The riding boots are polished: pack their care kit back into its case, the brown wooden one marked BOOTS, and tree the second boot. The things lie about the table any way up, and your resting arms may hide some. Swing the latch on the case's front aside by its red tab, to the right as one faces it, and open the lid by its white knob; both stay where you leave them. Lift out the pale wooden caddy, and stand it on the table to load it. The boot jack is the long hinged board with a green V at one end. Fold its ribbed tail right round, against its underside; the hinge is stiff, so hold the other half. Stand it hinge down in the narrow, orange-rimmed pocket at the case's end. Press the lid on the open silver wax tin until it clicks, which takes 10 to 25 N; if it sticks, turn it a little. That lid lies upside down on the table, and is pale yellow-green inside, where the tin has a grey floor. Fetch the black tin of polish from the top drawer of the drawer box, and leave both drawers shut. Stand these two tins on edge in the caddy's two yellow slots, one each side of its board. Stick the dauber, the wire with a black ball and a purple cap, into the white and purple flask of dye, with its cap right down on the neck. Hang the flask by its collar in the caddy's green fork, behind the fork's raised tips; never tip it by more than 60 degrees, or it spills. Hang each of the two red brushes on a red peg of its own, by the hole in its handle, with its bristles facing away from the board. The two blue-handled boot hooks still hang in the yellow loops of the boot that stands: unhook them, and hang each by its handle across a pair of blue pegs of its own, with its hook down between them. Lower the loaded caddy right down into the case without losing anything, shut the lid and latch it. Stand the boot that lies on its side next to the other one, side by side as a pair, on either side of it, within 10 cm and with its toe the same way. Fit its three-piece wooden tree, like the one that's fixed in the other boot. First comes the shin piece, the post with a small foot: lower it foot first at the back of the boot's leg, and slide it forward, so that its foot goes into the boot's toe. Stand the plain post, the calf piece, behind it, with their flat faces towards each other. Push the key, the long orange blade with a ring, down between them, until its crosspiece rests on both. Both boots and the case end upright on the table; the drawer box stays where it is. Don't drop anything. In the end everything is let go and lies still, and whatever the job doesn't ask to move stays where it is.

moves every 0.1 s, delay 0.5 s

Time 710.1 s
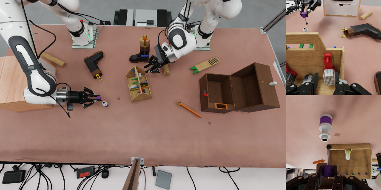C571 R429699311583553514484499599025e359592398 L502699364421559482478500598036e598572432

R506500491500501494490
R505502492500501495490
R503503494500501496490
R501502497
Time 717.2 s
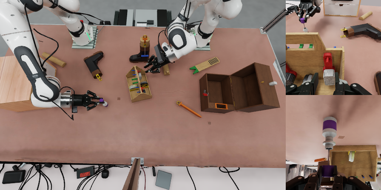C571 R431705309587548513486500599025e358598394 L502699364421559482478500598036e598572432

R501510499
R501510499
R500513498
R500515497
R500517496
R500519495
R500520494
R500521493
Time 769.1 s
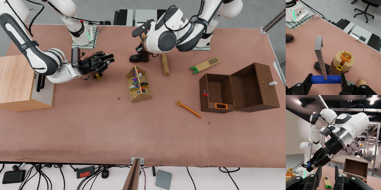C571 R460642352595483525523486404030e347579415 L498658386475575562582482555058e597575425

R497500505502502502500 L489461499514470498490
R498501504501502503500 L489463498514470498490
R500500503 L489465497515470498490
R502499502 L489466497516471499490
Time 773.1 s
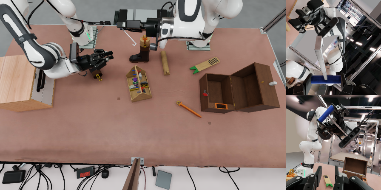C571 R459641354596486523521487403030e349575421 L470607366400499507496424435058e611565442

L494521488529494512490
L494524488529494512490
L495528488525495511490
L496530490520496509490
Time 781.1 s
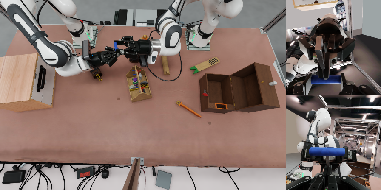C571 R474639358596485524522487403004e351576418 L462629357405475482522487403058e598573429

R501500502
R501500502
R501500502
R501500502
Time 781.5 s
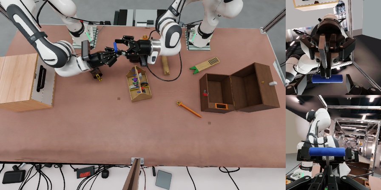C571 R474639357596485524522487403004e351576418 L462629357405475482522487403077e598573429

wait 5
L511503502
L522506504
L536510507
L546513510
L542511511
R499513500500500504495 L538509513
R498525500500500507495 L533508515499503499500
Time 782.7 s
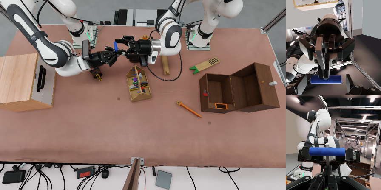C571 R474639358596485524522487403004e351576418 L463629357405475482522487403077e599572429

R496539500500500511495 L523505514498503499500
R494549501499499515495 L514504511498503498500
R494552501499498516495 L507503509498503498500
R496554500499498518495 L503502508498503498500
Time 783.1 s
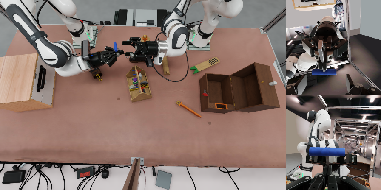C571 R474639357596485524522487403004e351576418 L473632357406474479524489404077e602571431

R497555500500498520495 L502502507498503498500
R498549501500498519495 L502502507498503498500
R498549502500498520495 L503502506499503499500
R497551502500498522495 L503501504
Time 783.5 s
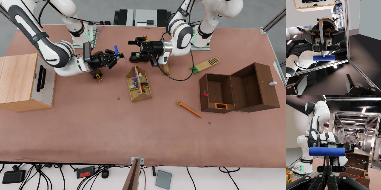C571 R473646357597492522521488403004e351576418 L479633358406474479525489404077e605569433

R497546502501498520495 L502500502
R496547502501499521495
R496549502500499521495
R495548502500499520495
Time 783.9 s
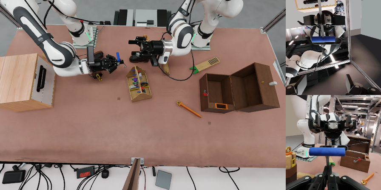C571 R471662356597511521522490403004e353577417 L480634360405474481523488403077e605569434

R495550503500499519495
R495552503501499518495
R495555502501500518495
R497543502502499513495
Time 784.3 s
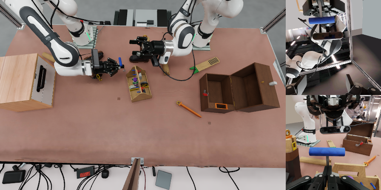C571 R469675356594528520523494403004e355577416 L480634360405475482522487403077e606569434

R503544503502499509495
R507544503502499506495
R509547503503499505495
R516541506503498503495
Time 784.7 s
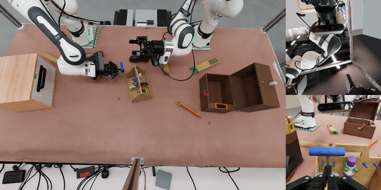C571 R467688356588545518522496403004e359577415 L480634361405475482521487403077e606569434

R521533506503497501495
R524524504502497500495
R523519501501497500495
R521517500
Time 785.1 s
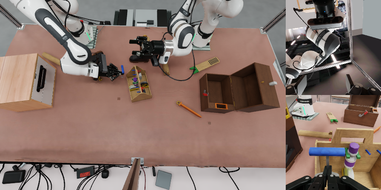C571 R466696356583553516521497402004e361578413 L480634360405475482521487403077e606569434

R519516500
R519516500
R519516500
R519516500
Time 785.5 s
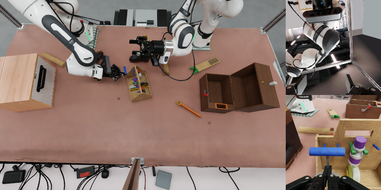C571 R469702358582555517521499402004e362582409 L480634360405475482521487403077e606569434

R517516500
R515515500
R512515499
R511514499
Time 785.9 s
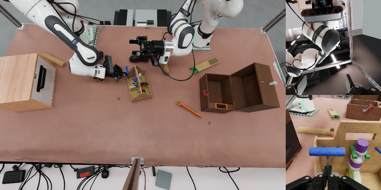C571 R472703358581555517522498402004e363583408 L480634360405475482521487403077e606569434

R511514499
R511514499
R510514499
R507512500
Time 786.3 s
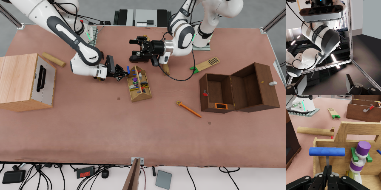C571 R474703359581555518523498403004e364583407 L480634360405475482521487403077e606569434

R503509501
R501504501
hold
R498497501
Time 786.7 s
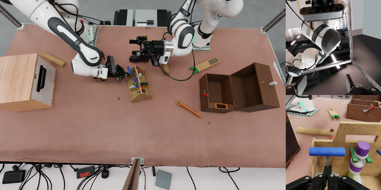C571 R475704358581555518523498403004e364584406 L480634360405475482521487403077e606569434

R498496501
R498496502
R498497502
R498497502
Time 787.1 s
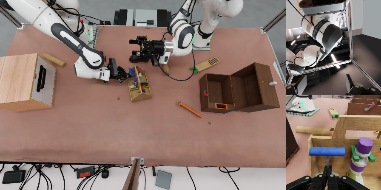C571 R477708358582554519523500403004e364588402 L480633360405474482521487403077e606569434

R498497502
R498497502
R498497503
R498498503
R498499504
R498500504
R498501504
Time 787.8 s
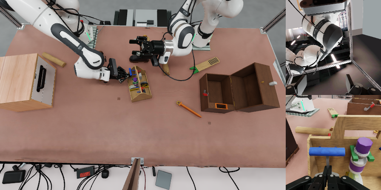C571 R477708358582554519523500403004e364588402 L480633360405474482521487403077e606569434

R498501502
hold
hold
hold
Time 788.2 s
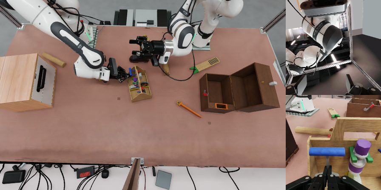C571 R477707358581555519523500403004e364587403 L480633360405474482521487403077e606569434

hold
R502499500501500497495
R505500501502500496495
R507500502503499494495
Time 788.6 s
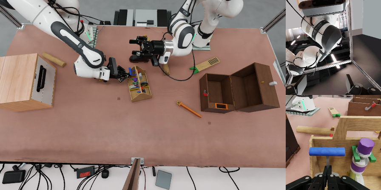C571 R477707359581555520523500403004e364587403 L480633360405474482521487403077e606569434

R510501502503499493495
R512502501503499492495
R513504500503500491495
R515504499503500490495
R516504497503500488495
R518503496503500488495
R520502494503500487495
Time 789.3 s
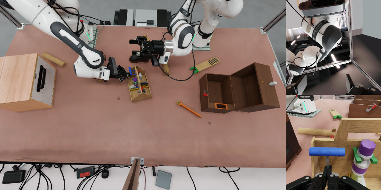C571 R477706360582553521524501403004e364587403 L480633360405474482521487403077e606569434

R520501493503501487495
R521501492503501487495
R520502492502501487495
R520502492502501488495
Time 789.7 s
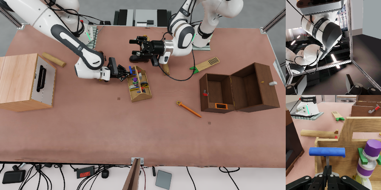C571 R478707362583550524526503404004e363589401 L480633360405474482521487403077e606569434

R519505493502501489495
R517507492502502491495
R515509492501502492495
R513507492500502493495
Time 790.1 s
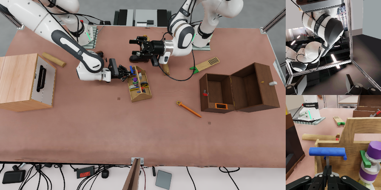C571 R480708363586544527528504404004e362593398 L480634360405475482521487403077e606569434

R512506492500502494495
R511504491500502495495
R511504491500502495495
R510504492500502495495
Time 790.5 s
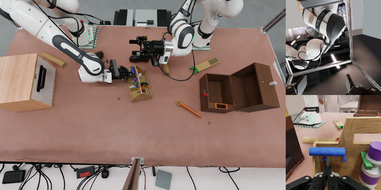C571 R482709363587540528529505404004e361596395 L480634360405474482521487403077e606569434

R510504493500502495495
R510504494500502495495
R508504496500501497495
R506503498
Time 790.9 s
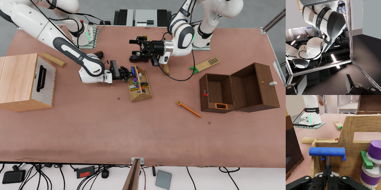C571 R483709363588538528529504404004e361598394 L480634360405474482521487403077e606569434

R503502499
hold
hold
hold
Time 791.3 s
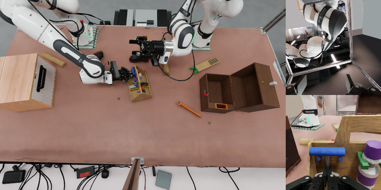C571 R484710362590536527528503404004e360600392 L480634360405474482521487403077e606569434

hold
hold
hold
hold
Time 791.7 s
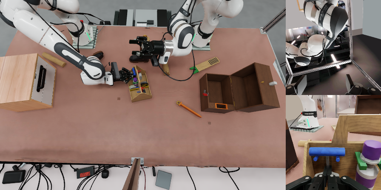C571 R486710361590533527527503404004e360602391 L480634360405474482521487403077e606569434

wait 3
R499501501
R498501502501500501519
R498501502501500500519
R498501502501500500519
R498499501501500500508
R498497500
R498497500
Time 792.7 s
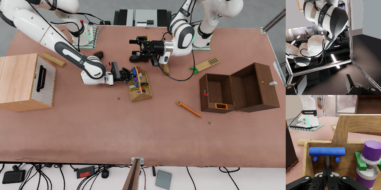C571 R486710361590535527528502404004e361602391 L480634360405474482521487403077e606569434

R498497500
R498497500
R498497500
R498497500
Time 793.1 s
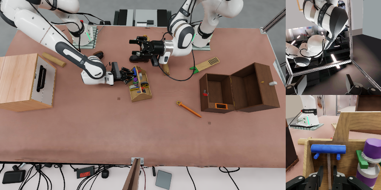C571 R486711361590535527528502404023e361602391 L480634360405474482521487403077e606569434

R498497500
R498497500
R498497501
R499497502
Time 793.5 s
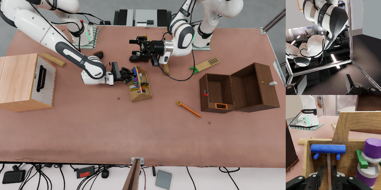C571 R486711361590536527528503404023e361602391 L480634360405474482521487403077e606569434

R499498502
R500499502
R500499502
hold
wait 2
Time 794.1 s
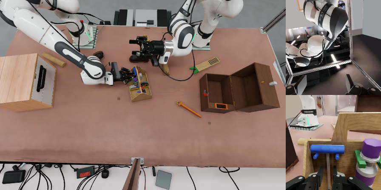C571 R486711361590535527527503404023e361601391 L480634360405474482521487403077e606569434

hold
hold
hold
hold
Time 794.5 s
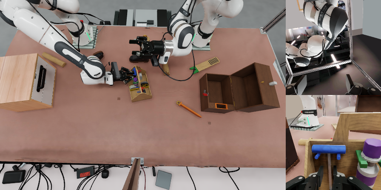C571 R485711361590535527528503404023e361601392 L480634360405474482521487403077e606569434

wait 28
R494498498 L500492503500502496500
R487495496 L501484505500504492500
R480493494 L502471510500508486500
R475490494 L505458516500511482500
R472487495 L510453520499512479500
R471487497 L513454522498512478500
R473488499 L514462523497512477505
R475490501501497500500 L513470524497512477505
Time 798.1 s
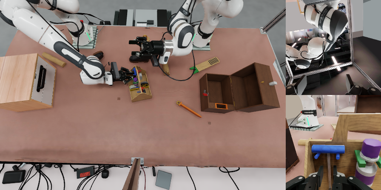C571 R484710360590535526527503404023e360601392 L479634360404479484519487403077e607568435

R483493503501497500500 L511478524497512477500
R489496504501497501500 L510483524496512476500
R494499505501497501500 L509486524495511476500
R496499506501496501500 L509488523495511477500
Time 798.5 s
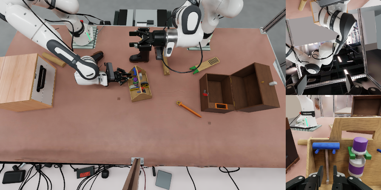C571 R477707357591534524525502403023e356598394 L480622365400500497503483402078e613565444

R497499505501496501500 L510490523494511477500
R497499504501497501500 L511492524493512477500
R497499502 L512495525493513477500
R497499500 L513496525492513477500
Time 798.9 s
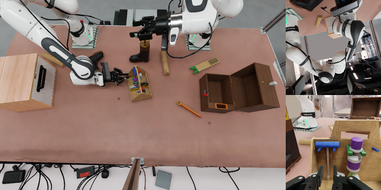C571 R473706356591534524524502403023e354596396 L482616371403521508487480403082e618564451

R498500500 L514499524492512477500
L515501524491512477500
L515504523490512477500
L515506522490512478500
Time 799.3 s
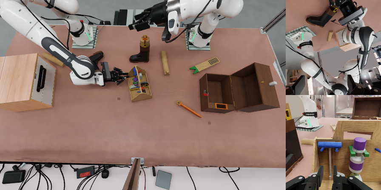C571 R473705357590534526526502404023e354595396 L484612378414547518469477408082e620563454

R501501501 L515508521489512478500
R501501501 L515510519489512478500
L514513518488512478500
L513515517487512478500
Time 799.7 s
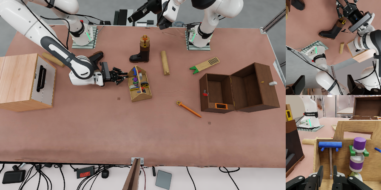C571 R472705357590535526527503404023e354595397 L485611385429566522452476416082e619563454

L512517516486511478500
L512518517485511479500
L512520518485511480500
L512521518484511480500
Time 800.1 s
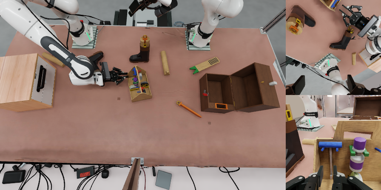C571 R472705357590535526527503404023e354595397 L489612393446582520436476427082e618563455

L513524518483511481500
L513526517483511481500
L514529517482511482500
L516533517481510482500
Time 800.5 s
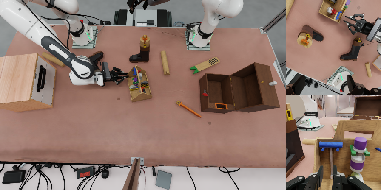C571 R472705358590535527527503404023e355595397 L491616400465593512423479440082e616564455

L517538517480510483500
L518541517479510484500
Re497503498 L518544515479510486500
Re497503498 L517546513478510488500
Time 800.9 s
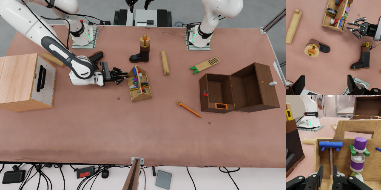C571 R472705358590535527527503404023e355595397 L492622407481598498413482454082e615564457

L515536507483507491500
L515537505483506493500
L515537503483506493500
L514538502483505494500
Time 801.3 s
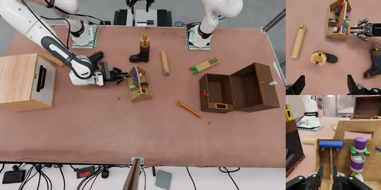C571 R472705358590535527527503404023e355595397 L494632414495598480405489469082e614564459

L514542505484505494500
L512545505484506495500
L511548504484506495500
L509539501488504496500
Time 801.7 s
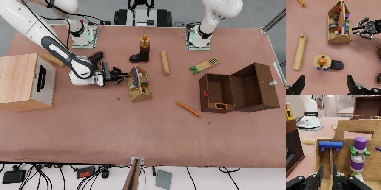C571 R472705358590535527527503404023e355595397 L496643419501594465402494481082e614564461

L507540501490503497500
R501502500 L506541499490503497500
R502501500 L505546499490503497500
R502501499 L505539499492503498500
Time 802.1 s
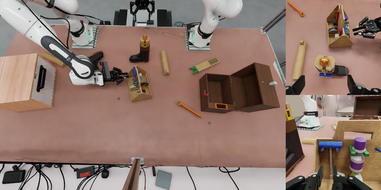C571 R472705357590535526527503404023e354595397 L498655423502587451401496489082e613564462

R502501499 L504541500494502499500
R502501499 L504542499495501499500
R502501498 L505546499495501499500
R501500498 L504538499496500499500
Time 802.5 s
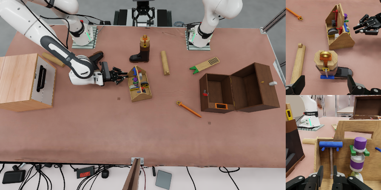C571 R472705358590535526527503404023e354594397 L500666425503582442400499494082e609565460

R501500498 L503537499497500500500
R501499497 L503533497
R501499497 L503529495497500501500
R501499497 L503526495
